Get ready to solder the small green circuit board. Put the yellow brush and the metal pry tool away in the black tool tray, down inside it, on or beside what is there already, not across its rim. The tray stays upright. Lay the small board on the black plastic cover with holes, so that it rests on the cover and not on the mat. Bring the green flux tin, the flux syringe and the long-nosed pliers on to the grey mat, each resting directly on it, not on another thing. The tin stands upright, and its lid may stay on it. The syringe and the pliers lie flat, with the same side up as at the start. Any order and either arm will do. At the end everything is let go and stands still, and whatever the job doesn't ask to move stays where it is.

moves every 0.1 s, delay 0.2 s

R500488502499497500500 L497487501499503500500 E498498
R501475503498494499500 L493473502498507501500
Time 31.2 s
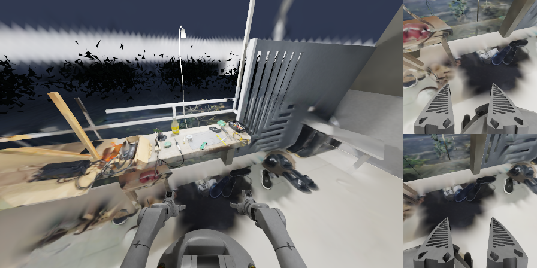C533 R565711355502586551600499499119e553608235 L453715352502587549600498500119e438608236 E500533

R501460507497491499500 L488459505498510502500
R502452509496489499500 L485451505497512502500
R504448511497489499500 L484447506497513502500
R505449512500488499500 L486447506497513501500
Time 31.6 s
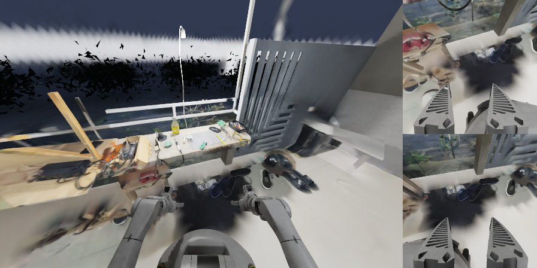C533 R565698356496588547599498511119e561609238 L449700352506589545599500487119e428605239 E500533

R503468508498493499500 L493468504499507501500
R504468506496494498500e584480535 L486468504497507503500
R506457507494491497500e598467549 L486457503496511503500e425436543
R513440508493488495500e611450562 L476441505495514504500e422419549
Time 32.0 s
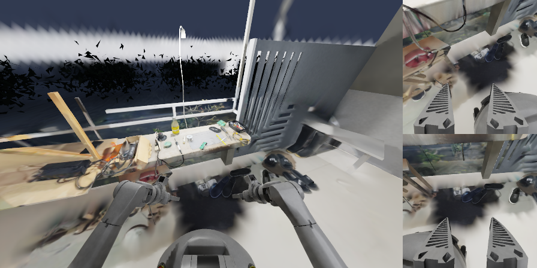C533 R563685359490588546598500522119e576607245 L447686354512590542597499475119e409596247 E500533

R520426508492485494500e611435569 L471430506495516504500e428407549
R525415508492484493500e607421574 L467423508496517505500e439399546
R531408509492484493500e599408575 L464423510497516506500e455400538
R535404510492484493500e587398572 L466431514499513505500e473413527
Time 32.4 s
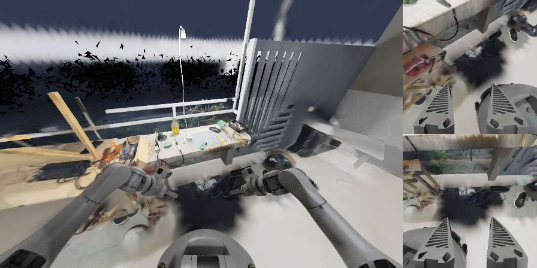C533 R559675361484590541595502532119e593600255 L445671354518592535592498460119e392578258 E500533

R539404514493486492500e571393565 L477438513498512503500
R541408522496489493500e551396553 L481440511498512502500
R533414527499490495500e534405541 L476438517501511504500
R521438524501495498500e518438524 L480459517503506504500
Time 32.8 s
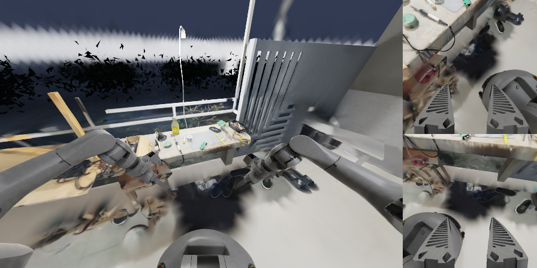C533 R562653359481595526585503552119e616576275 L438647354521595524581496442119e381547269 E500533

R514459521503499499500e508467511 L487478517504501503500
R508480514503500499500 L493496507
R502497502 L495498504
L495499503
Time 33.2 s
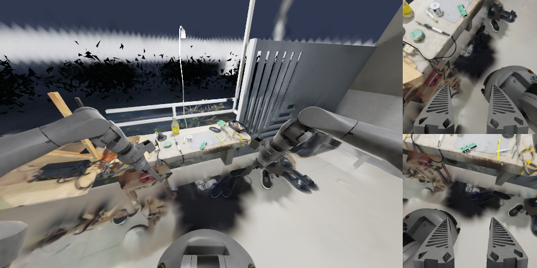C533 R568635365482595525582501558119e623555284 L433634357521595523576499435119e380534271 E500533

L495500502
L497500501
L497500502
L498500502
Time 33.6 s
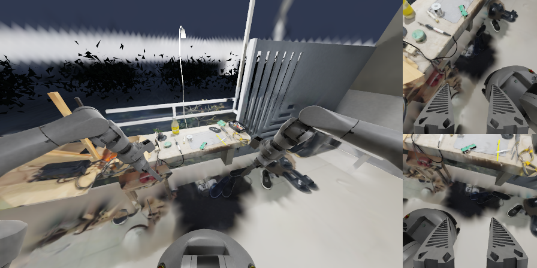C533 R568634366482595525582500558119e623555285 L433634358520595523577499436119e380534271 E500533

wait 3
B504497502
B508495503
B512492504
B516490505
B518489505
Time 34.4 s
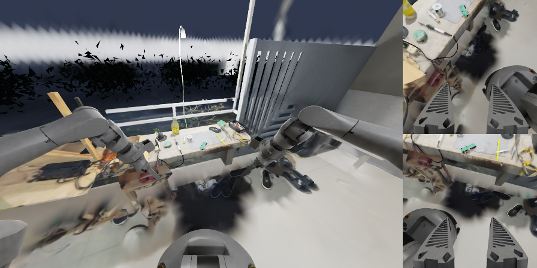C533 R568634366482595525582500558119e623555285 L432634358520595524577500436119e380534272 E500533

B518488505
B518488505
B518488505
B518488505
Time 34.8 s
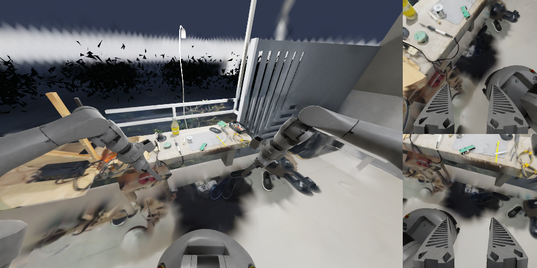C532 R569636364482595525582500558119e624557283 L433636357520595524576500435119e380536270 E500533

B519488505
B519488505
B519488505
B519488506
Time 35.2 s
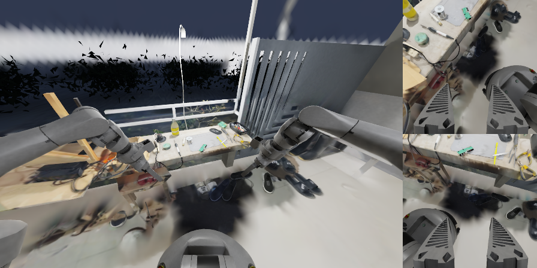C532 R573634365482595525582500558119e628555284 L437634358520595524577500436119e385534271 E500533

B518488506
B518488505
B518487505
B518487505
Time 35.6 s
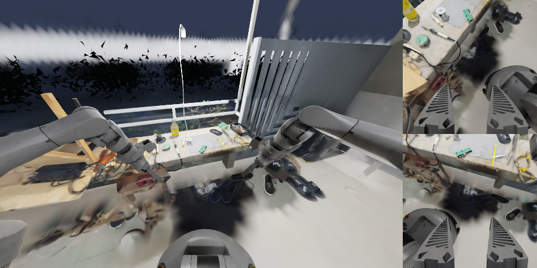C533 R569635363482595525581500558119e624556282 L432635355520595524577500436119e381534268 E500533

B518487505
B518488505
B518488505
B518488505
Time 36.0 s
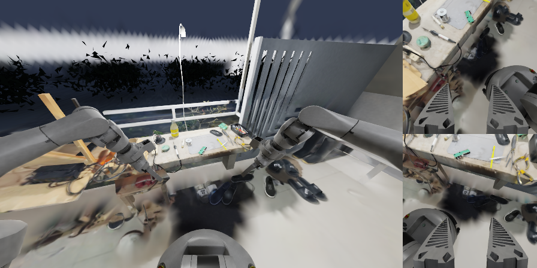C533 R570632360482595525582500558119e624553279 L433632353520595524577500436119e381531266 E500533

B519488505
B519488505
B519488506
B518488506
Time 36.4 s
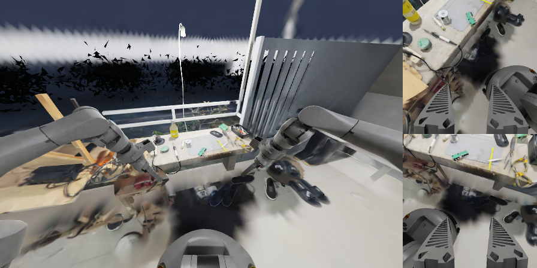C533 R572637363482595525582500558119e627558282 L436636356520595524576500436119e383536270 E500533

B518488505
B518488505
B518488505
B518487505
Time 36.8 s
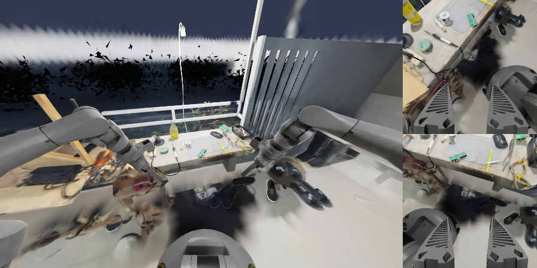C533 R572637361483595525582500557119e625558279 L435637355520595523576500435119e382536269 E500533

B518487505
B518487505
B519488505
B519488505
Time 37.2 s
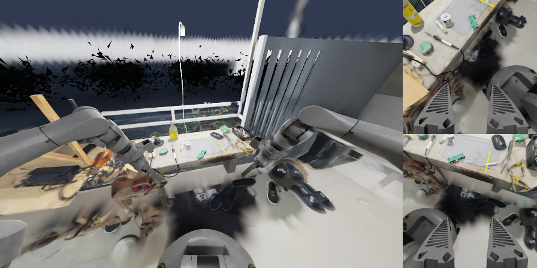C533 R571634364482595525581500558119e625555283 L434634356519595524577500436119e382534269 E500533

B519488505
B518488505
B518488506
B518488506
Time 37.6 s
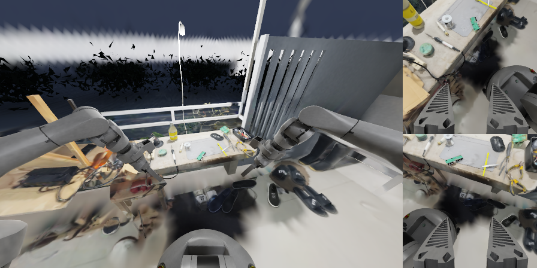C533 R571637361482595525582500557119e625558279 L434636354520595524576500435119e382536268 E500533

B518488505
B518488505
B518487505
B518487505
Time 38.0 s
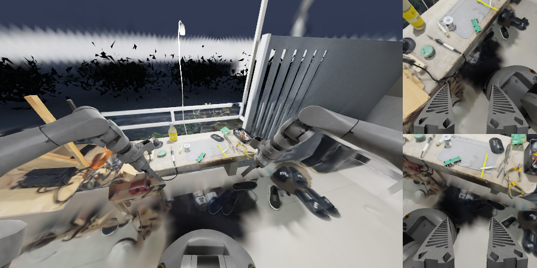C533 R572635360482595525582500557119e626556279 L436635354520595524576500435119e383534268 E500533

B518487505
B518488505
B518488505
B519488506
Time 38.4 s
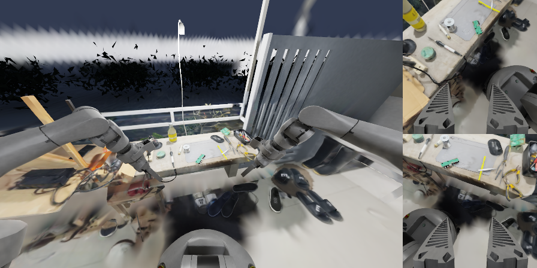C533 R571636363482595525582500557119e625557281 L435636356520595524576500435119e382535270 E500533

B519488505
B519488505
B518488505
B518488505
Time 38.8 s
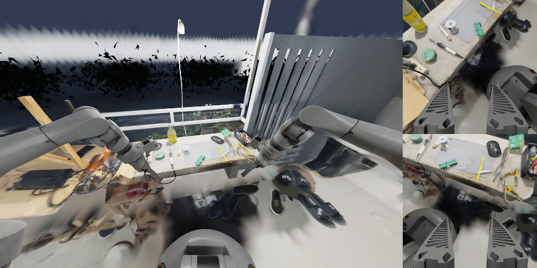C532 R570633363482595525581500558119e626554283 L434633355519595524577500436119e382533268 E500533

B518488506
B518487506
B518487505
B518487505
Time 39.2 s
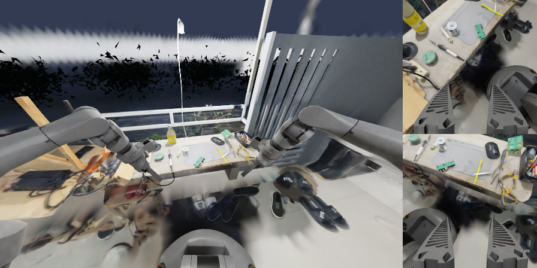C533 R570636362482595525582500557119e624557280 L434635355520595524576500435119e381535269 E500533

B518487505
B518488505
B518488505
B518488505
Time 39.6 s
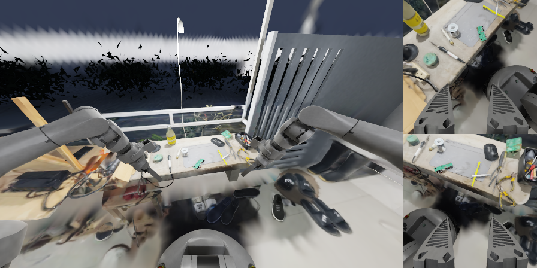C533 R574636361483595525583500556119e627557279 L437636356520595523576500434119e384536270 E500533

B518488506
B518488505
B518488505
B518488505
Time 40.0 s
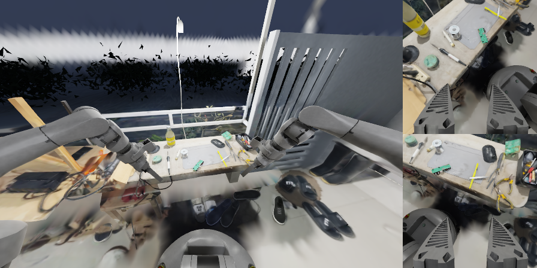C533 R571637359483595525582500557119e624558278 L434637353520595524576500435119e381536267 E500533

B518487506
B518487506
B519487505
B519488505
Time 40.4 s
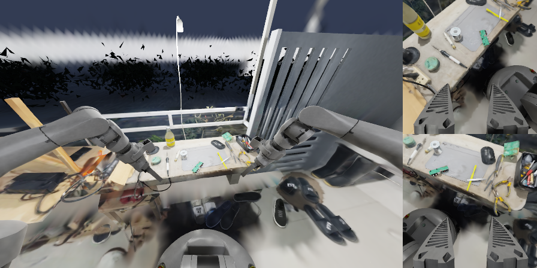C533 R572635361482595525582500557119e626556279 L435635354520595524576500435119e383535268 E500533

B519488505
B518488505
B518488505
B518488505
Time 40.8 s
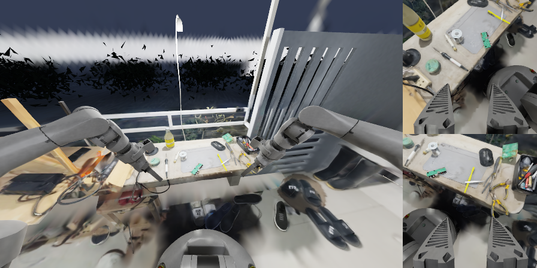C533 R573636366482595525582500557119e627557284 L437636359520595524576500435119e384536273 E500533

B518487505
B518487506
B518487506
B518487505
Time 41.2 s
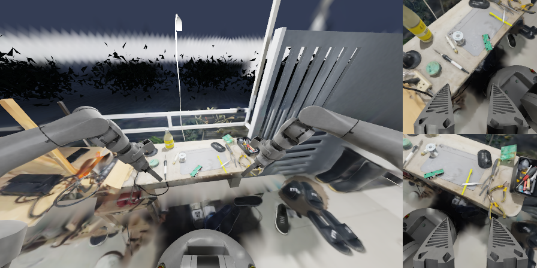C533 R572636362482595525582500557119e626557281 L436636356520595524576500435119e383535270 E500533

B518488505
B518488505
B518488505
B518488505
